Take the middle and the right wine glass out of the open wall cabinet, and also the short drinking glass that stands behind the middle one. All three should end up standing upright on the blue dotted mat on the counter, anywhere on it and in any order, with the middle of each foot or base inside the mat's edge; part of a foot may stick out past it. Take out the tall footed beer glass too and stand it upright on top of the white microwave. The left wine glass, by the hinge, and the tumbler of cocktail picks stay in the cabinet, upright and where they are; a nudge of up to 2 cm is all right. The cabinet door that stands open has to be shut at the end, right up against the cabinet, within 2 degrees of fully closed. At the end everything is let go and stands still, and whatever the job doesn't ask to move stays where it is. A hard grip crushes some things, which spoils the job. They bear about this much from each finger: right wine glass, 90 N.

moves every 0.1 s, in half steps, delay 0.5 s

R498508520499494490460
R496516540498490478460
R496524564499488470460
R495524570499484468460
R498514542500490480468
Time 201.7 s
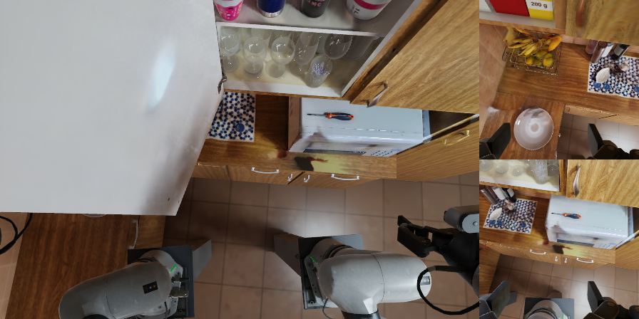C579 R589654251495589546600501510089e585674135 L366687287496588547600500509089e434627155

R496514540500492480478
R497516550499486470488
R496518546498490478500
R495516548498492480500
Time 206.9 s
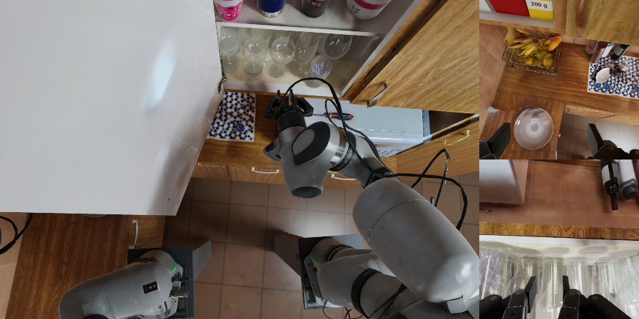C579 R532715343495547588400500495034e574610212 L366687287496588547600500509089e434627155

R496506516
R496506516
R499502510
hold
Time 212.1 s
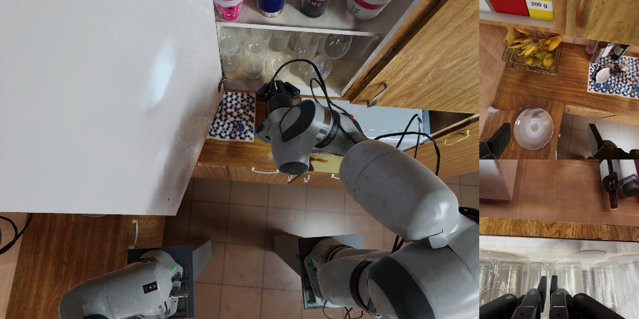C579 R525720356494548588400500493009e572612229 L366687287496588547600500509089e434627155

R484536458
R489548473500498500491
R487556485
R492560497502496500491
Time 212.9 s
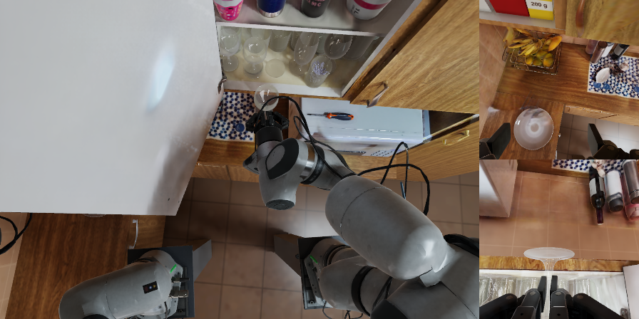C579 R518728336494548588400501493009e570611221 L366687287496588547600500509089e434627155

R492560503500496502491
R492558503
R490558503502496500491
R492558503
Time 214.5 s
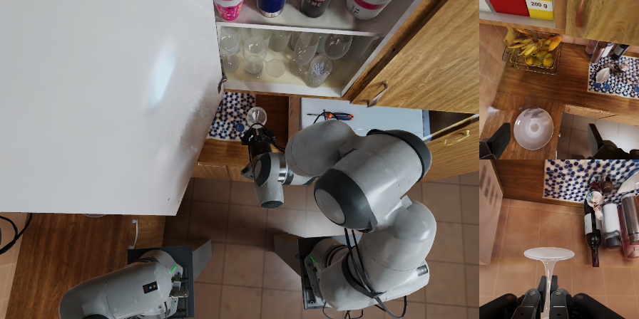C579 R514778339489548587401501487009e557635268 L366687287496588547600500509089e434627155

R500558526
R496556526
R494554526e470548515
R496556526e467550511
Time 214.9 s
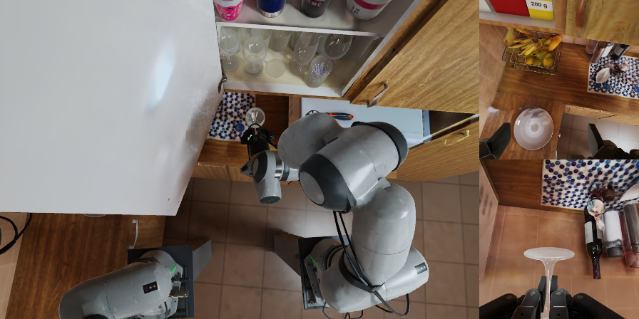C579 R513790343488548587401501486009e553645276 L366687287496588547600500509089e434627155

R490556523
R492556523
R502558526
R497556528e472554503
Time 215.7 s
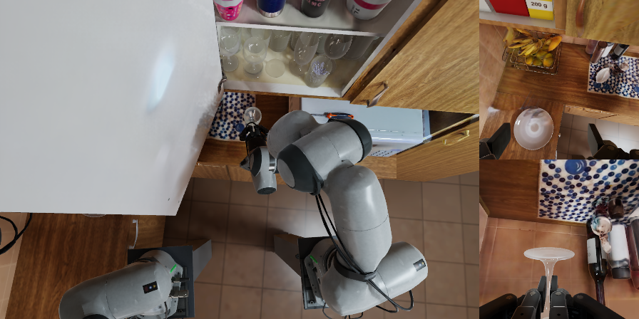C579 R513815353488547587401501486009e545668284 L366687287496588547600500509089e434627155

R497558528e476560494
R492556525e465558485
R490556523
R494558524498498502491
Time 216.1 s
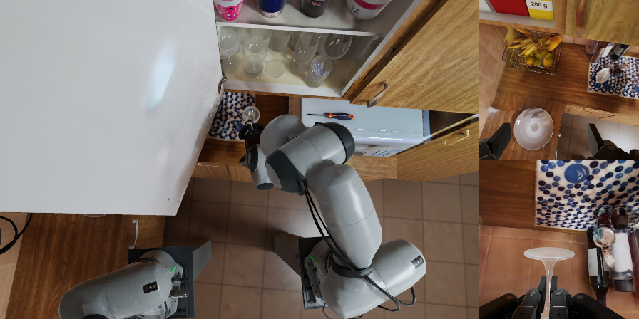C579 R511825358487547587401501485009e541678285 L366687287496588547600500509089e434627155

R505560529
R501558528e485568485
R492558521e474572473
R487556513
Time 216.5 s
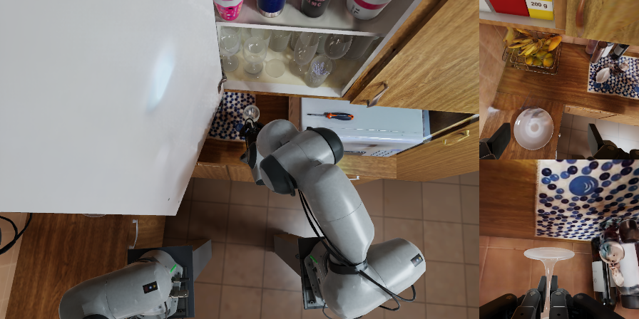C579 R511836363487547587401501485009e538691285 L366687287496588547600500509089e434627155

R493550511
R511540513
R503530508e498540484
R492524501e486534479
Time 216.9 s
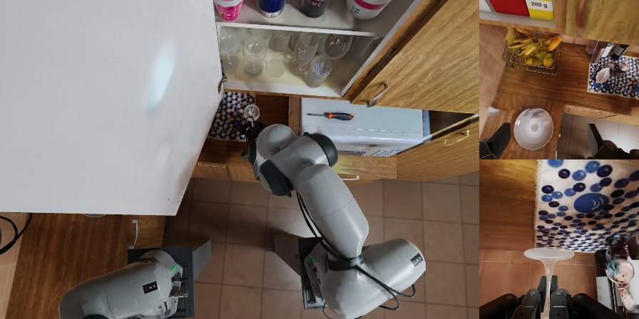C579 R512848368487548587401500485009e539704284 L366687287496588547600500509089e434627155

R494522501
R498520504
R507516507
R502514502
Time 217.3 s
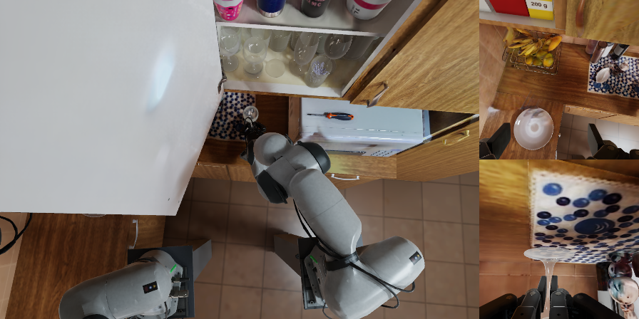C579 R512858370487548587401500485009e538715280 L366687287496588547600500509089e434627155

R496516498e495522487
R498518498e497524486
R498512500
R498504500
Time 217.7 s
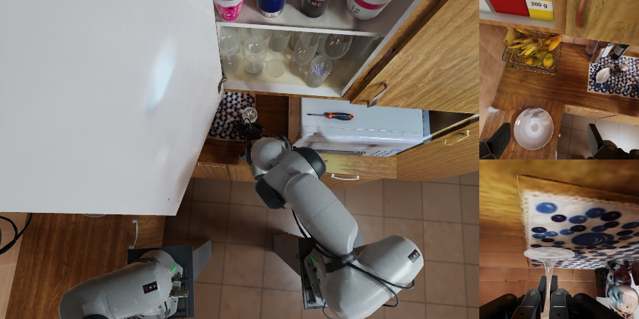C579 R511862371486548587401500485009e536721277 L366687287496588547600500509089e434627155

R502504500
hold
hold
R502504498
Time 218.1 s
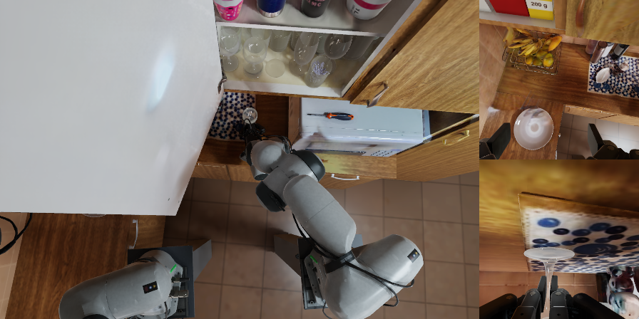C579 R511864371486548587401500484009e537724276 L366687287496588547600500509089e434627155

R502502498
hold
R502504498
R502502498500500500535
R502502498500500500535
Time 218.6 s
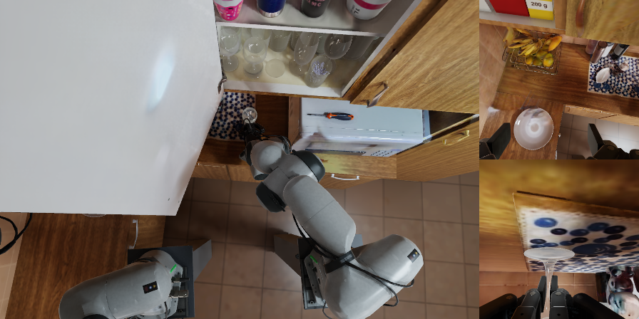C579 R511865371486547587401500484009e537725276 L366687287496588547600500509089e434627155

R502502496500500500534
R498496498502500500524
R503484472502500500515
R508476442500500500505
R507478452
R504472458
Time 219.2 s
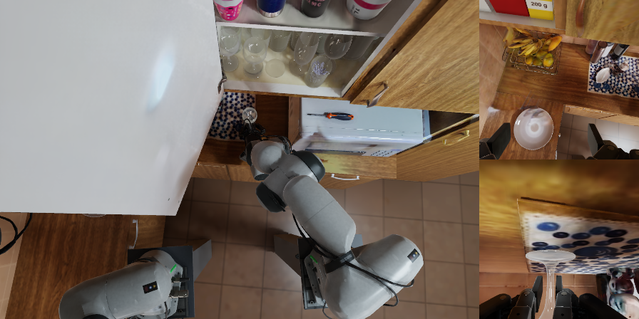C579 R511865371486548587401500484024e537725276 L366687287496588547600500509089e434627155

R512470455e463454486
R512458435e452440479
R500468456
R503444470
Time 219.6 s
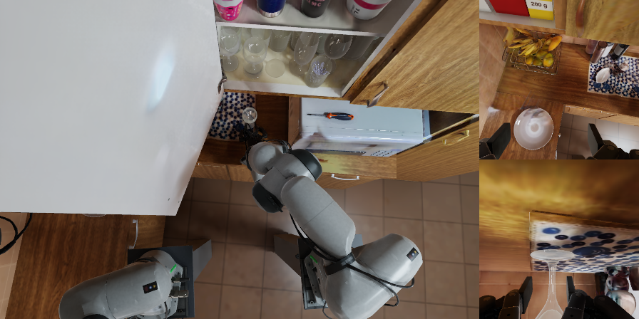C579 R512862363486548587401500484044e532718275 L366687287496588547600500509089e434627155

R511416473
R505382464
R495380463500496500500
R501390472
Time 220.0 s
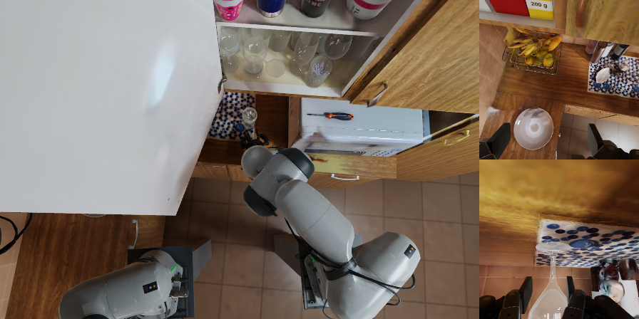C579 R513857354486548587401500484044e526709273 L366687287496588547600500509089e434627155

R504392474e487396467
R500388474e494394461
R499388472502498500500
R503388472
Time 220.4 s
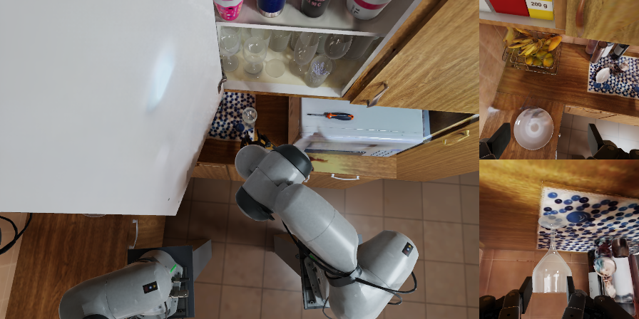C579 R513839349486548587401500484044e521691271 L366687287496588547600500509089e434627155

R504388474
R502388474500498500500
R500390474
R502390478
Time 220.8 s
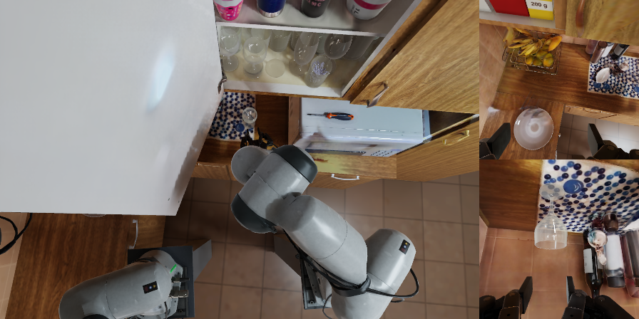C579 R513814343485547587402500483044e520667263 L366687287496588547600500509089e434627155

R502390480
R502388482
R504388484
R503388488500504498500
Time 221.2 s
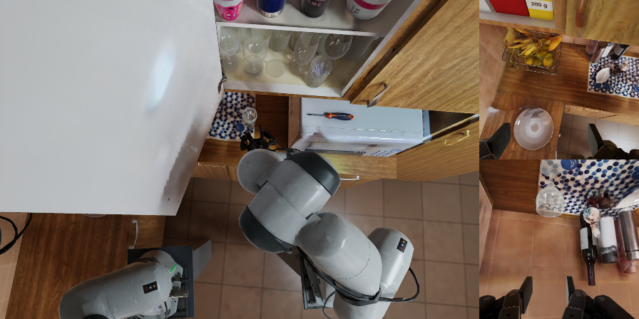C579 R513793340484547587402500482044e525648256 L366687287496588547600500509089e434627155

R505390490
R503392492498504498500
R505392494498504500500
R504390498498506498500
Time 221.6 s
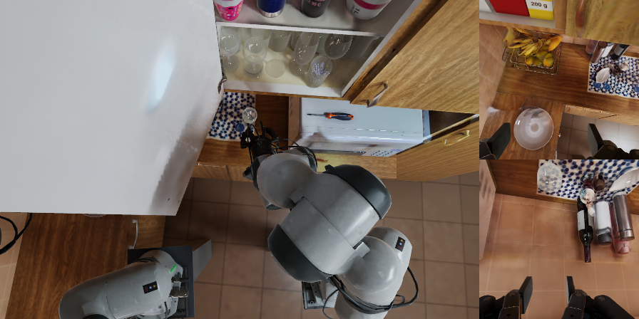C579 R513770336484546587402500482044e539629246 L366687287496588547600500509089e434627155

R502392496
R504394500498506498500
R504396502498506500500
R502438520
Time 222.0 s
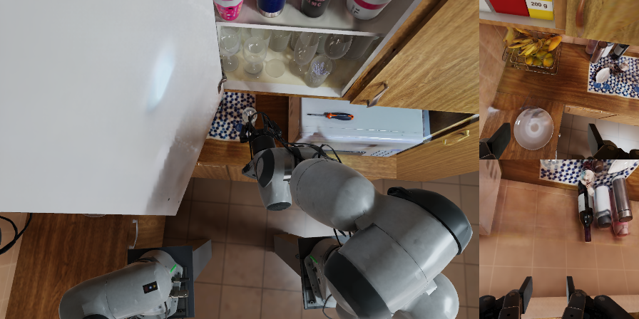C579 R513747336486547587401500484044e559616235 L366687287496588547600500509089e434627155

R497478534
R496506542
R491498531
R498498522
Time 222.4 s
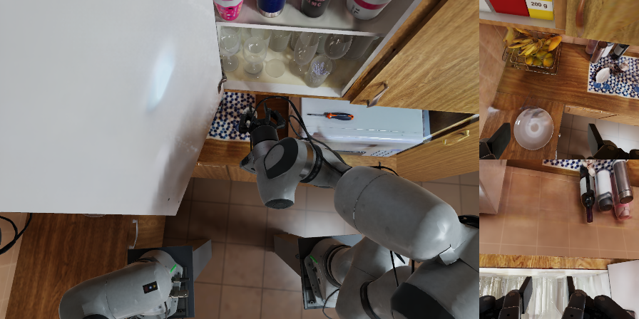C579 R513720337490547588401500489044e578611226 L366687287496588547600500509089e434627155

R500502516
R496506516
R495504514
R499506514
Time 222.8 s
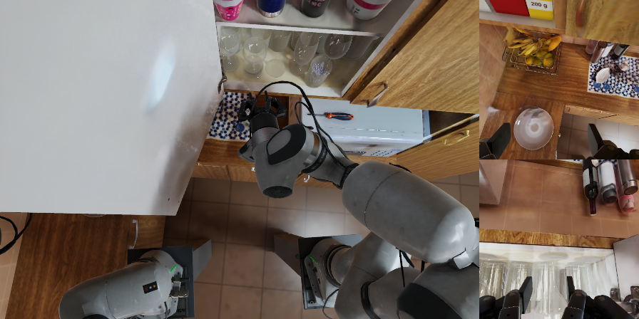C579 R512717343491547588401500489044e579611225 L366687287496588547600500509089e434627155

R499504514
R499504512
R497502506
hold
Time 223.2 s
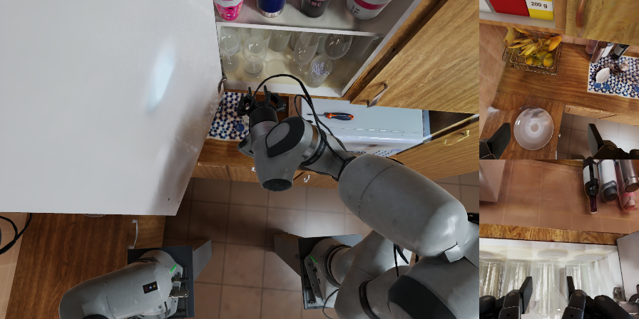C579 R512717347491547588401500489044e576611227 L366687287496588547600500509089e434627155

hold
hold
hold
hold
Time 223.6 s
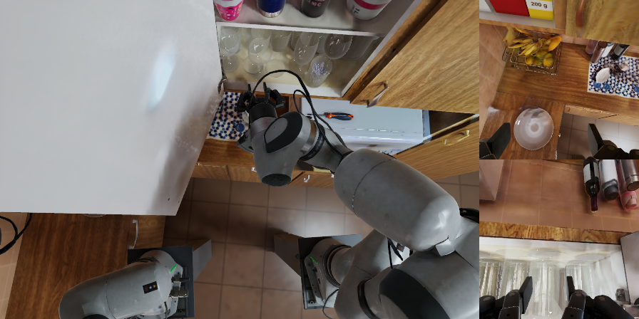C579 R512718350491547588401500489044e574612229 L366687287496588547600500509089e434627155

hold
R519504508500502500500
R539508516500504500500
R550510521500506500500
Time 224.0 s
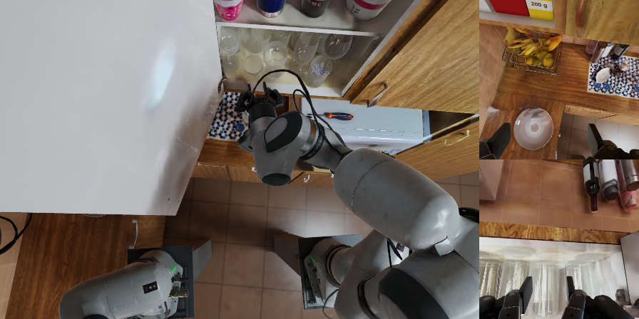C579 R512718350490548587401500489044e574612229 L366687287496588547600500509089e434627155

R546508521
R535510530500502500500
R531510537500502500500
R511506527
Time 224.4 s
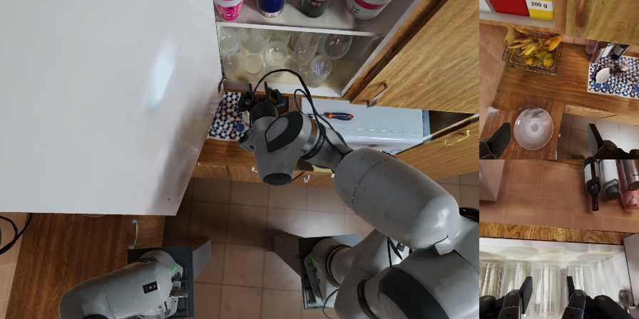C579 R514718351491547588400500490044e574612229 L366687287496588547600500509089e434627155

R500506524
R500504526
R501506532
R498506520
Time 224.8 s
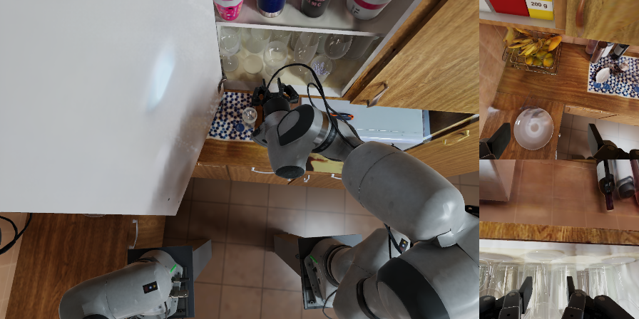C579 R524720356494547588400500493044e574612231 L366687287496588547600500509089e434627155

R499502514
R499502514
R498502518
R496504516
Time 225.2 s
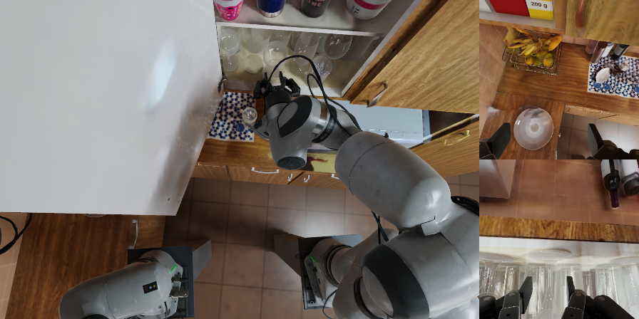C579 R525722362494547588400501493044e570613235 L366687287496588547600500509089e434627155

R499502514
R501502514
R499500510
R498500504
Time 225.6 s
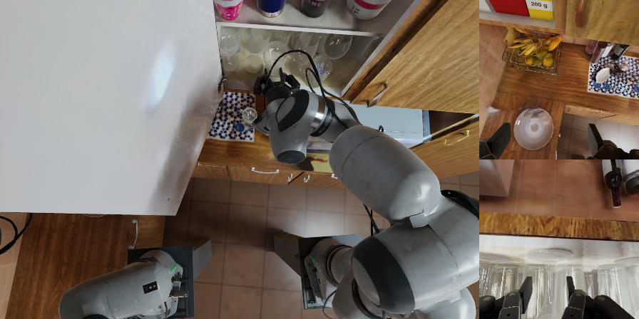C579 R525722365494547588400500493044e567614237 L366687287496588547600500509089e434627155

hold
hold
R500498500500502500460
R500498500500502500460
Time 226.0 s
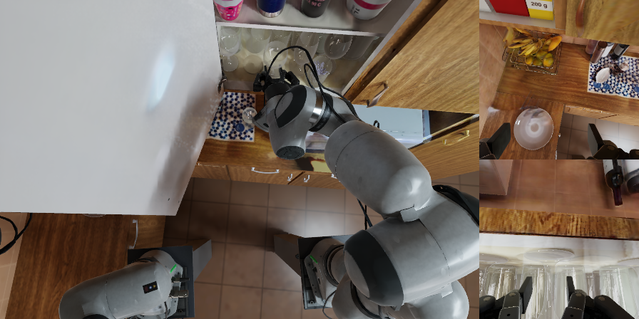C579 R525723368494547588400500493044e565615239 L366687287496588547600500509089e434627155

R500498500500500500460
R500498500500500500469
R500498500500500500479
R500498500500500500489
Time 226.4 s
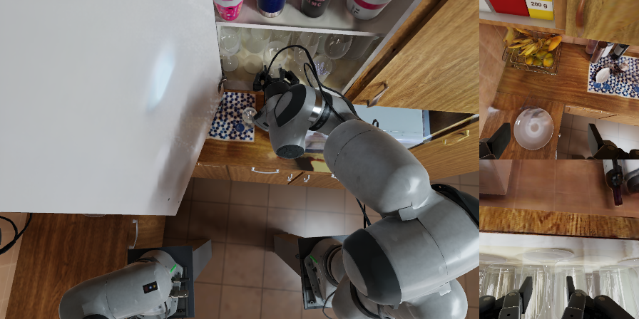C579 R524723368494548588400500493043e565615239 L366687287496588547600500509089e434627155

R500490500500500500491
R500482500500500500491
R500484500500500500491
R500494500
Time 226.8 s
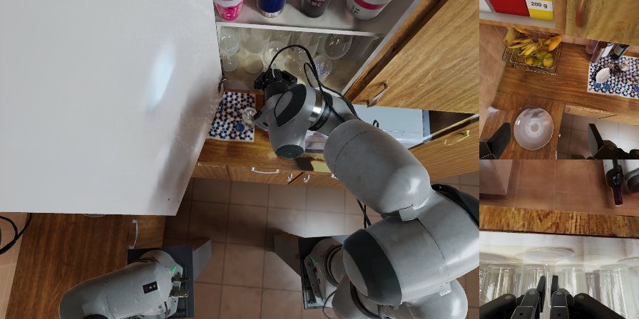C579 R524723368495547588400500494010e565615239 L366687287496588547600500509089e434627155

hold
hold
hold
hold
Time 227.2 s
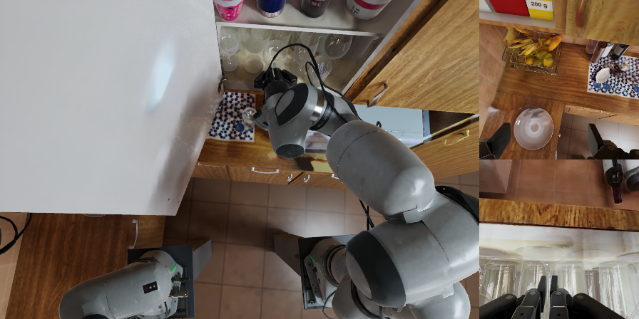C579 R524720368494547588400500494010e566615238 L366687287496588547600500509089e434627155

hold
R494498475
R488498453
R486496434
R490496437
R490496441
R488496441
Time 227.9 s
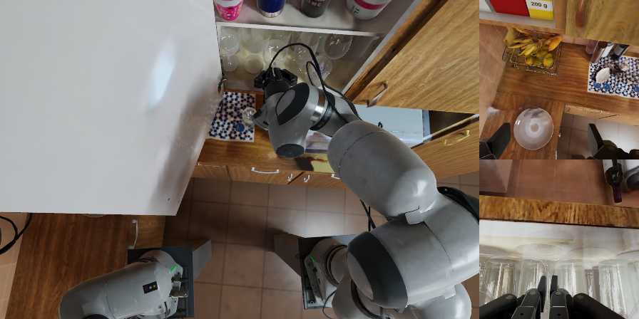C579 R524721367495548588400500494010e567614237 L366687287496588547600500509089e434627155

R488498439
R486502438
R485514444
R485524450
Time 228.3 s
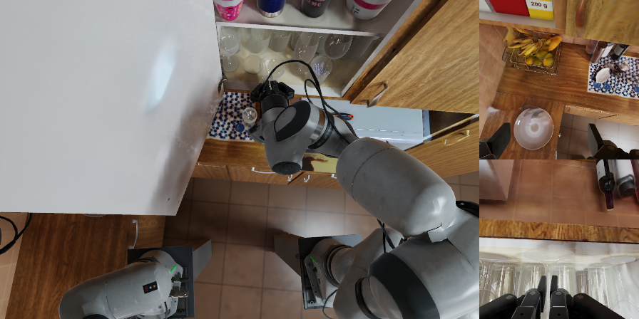C579 R521720356494548588400500493010e573612231 L366687287496588547600500509089e434627155

R487542465502498500491
R486550475
R489558491
R486556499500496500491
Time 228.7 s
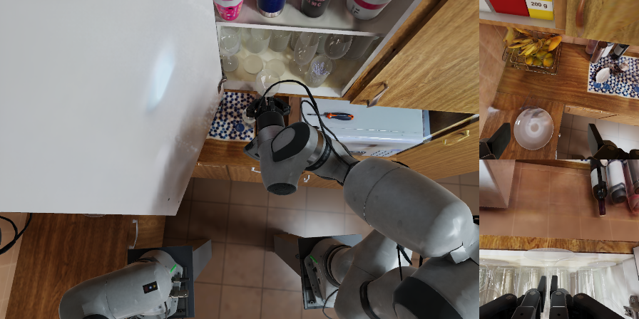C579 R518721343494548588400500493010e578611226 L366687287496588547600500509089e434627155

R488558503
R492558503
R488558501502496502491
R488558501
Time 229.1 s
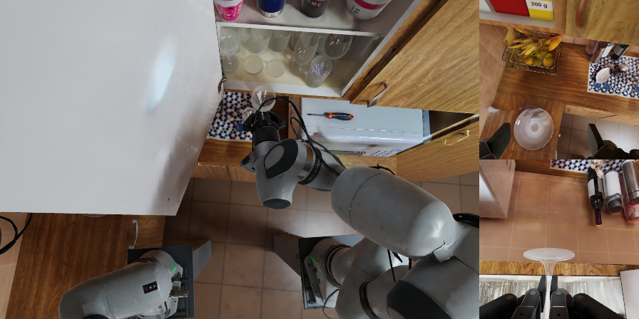C579 R516730336494548588400501493010e574611227 L366687287496588547600500509089e434627155

R490560501
R488558503500498500491
R486558501500496502491
R490558503
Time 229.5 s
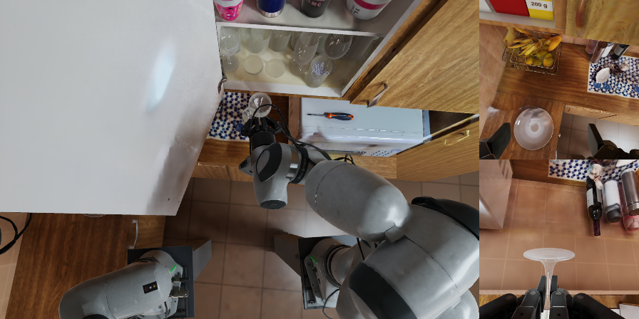C579 R514743336493548587400501491010e562614233 L366687287496588547600500509089e434627155

R490560503502496502491
R488560503
R485560505500496500491
R487558507e467540535
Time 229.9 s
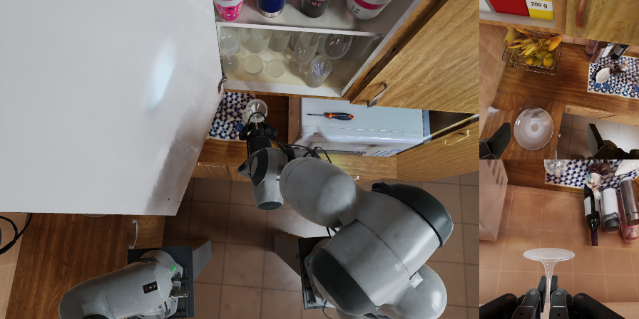C579 R512755336492548587401501490010e550620239 L366687287496588547600500509089e434627155

R485558509e470542537
R487560507500498502491
R483560506
R481558508500496502491
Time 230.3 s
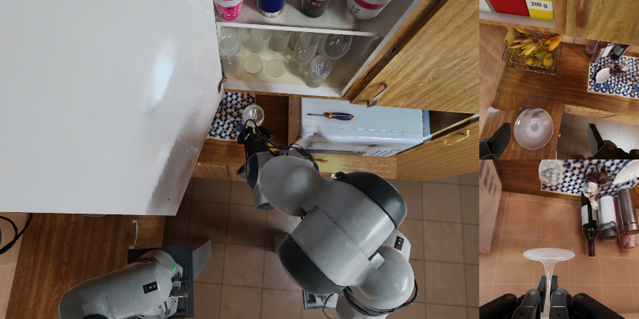C579 R510768337490547588401501488010e539628244 L366687287496588547600500509089e434627155

R483556510
R483558510500496502491
R483558510
R483558512
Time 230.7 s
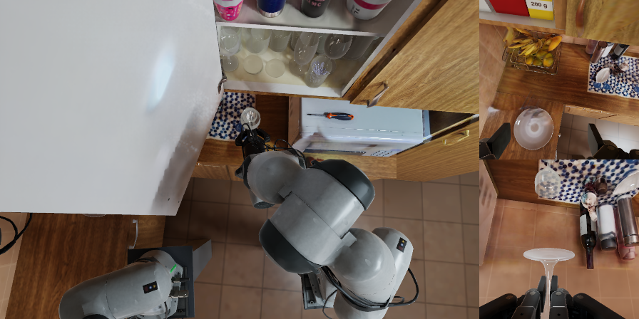C579 R508780338489548587401501487010e532637251 L366687287496588547600500509089e434627155

R481558514
R481556514500498502491
R483558512
R483558510500496500491
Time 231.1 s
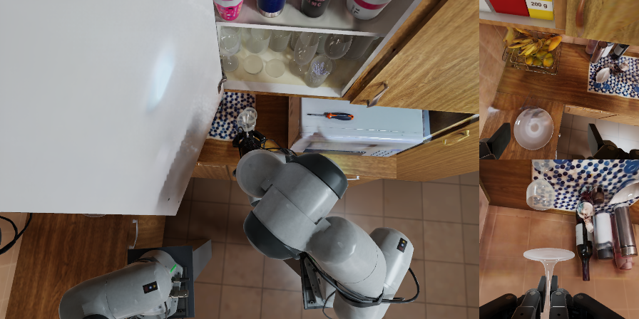C579 R505792340487547587401501485010e525647255 L366687287496588547600500509089e434627155

R481558512
R481558512
R483558512
R483558512500498502491
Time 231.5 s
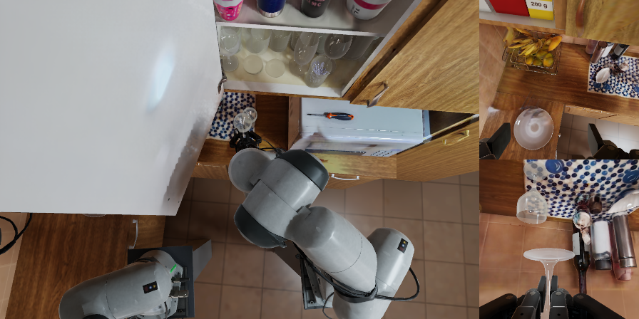C579 R501804343486547587401501483010e520659260 L366687287496588547600500509089e434627155

R483558512
R481558514
R481558512498498500491
R481558512
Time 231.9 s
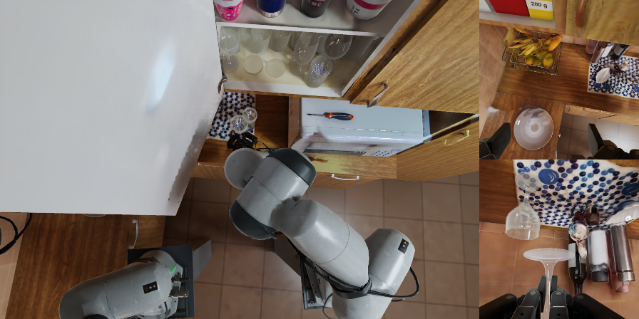C579 R498818345484547587402501482010e517672263 L366687287496588547600500509089e434627155

R483558512498498502491
R483558514
R483560512500498500491
R481560512
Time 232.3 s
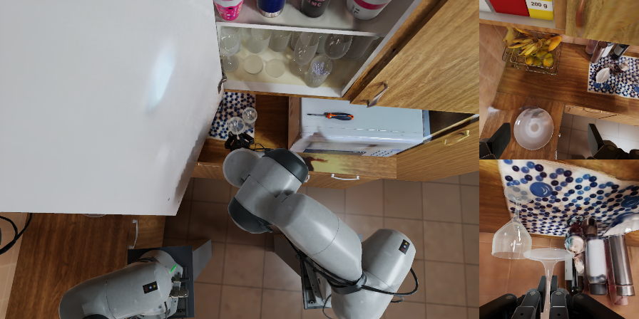C579 R495828347483547587402501480010e516683265 L366687287496588547600500509089e434627155

R485560513500498500491
R487560513
R493558513
R493550509
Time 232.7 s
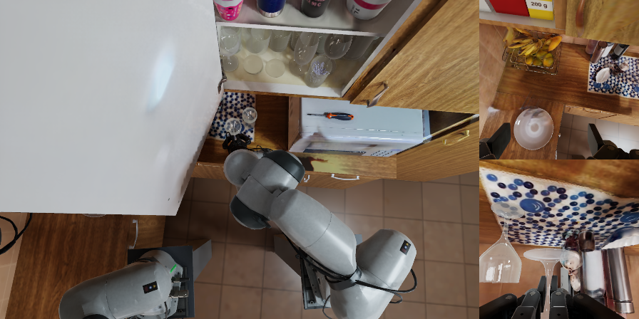C579 R491841350482547586402501479010e518697267 L366687287496588547600500509089e434627155

R497538508
R497530506e521530510
R497526506e521526510
R501522506
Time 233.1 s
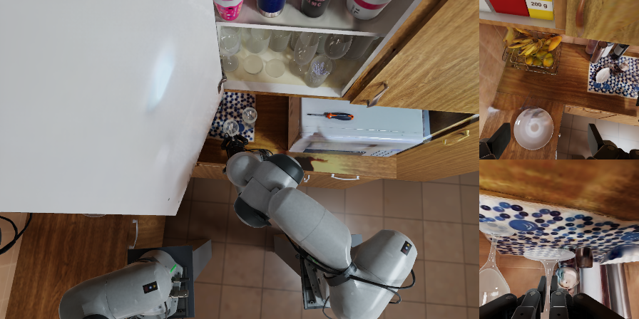C579 R489852352481547586403501478010e520708268 L366687287496588547600500509089e434627155

R500518504
R494514499
R496514500
R500516502
